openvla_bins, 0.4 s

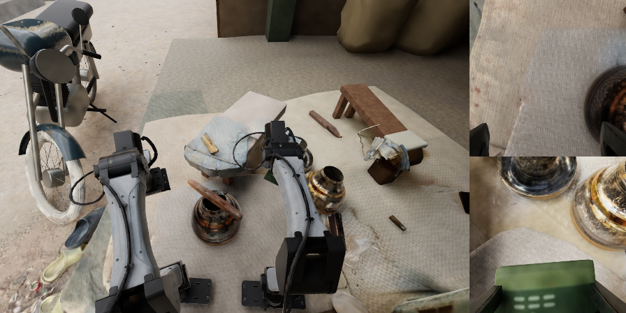R 169 31 728, 31 15 94, 85 40 -35, 57. L -263 99 633, -18 33 93, 93 -24 27, 79. Camera 802, 1 -67 -74

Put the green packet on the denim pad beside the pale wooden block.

103 102 131 131 112 108 137 128 128 128 128 128 128 207
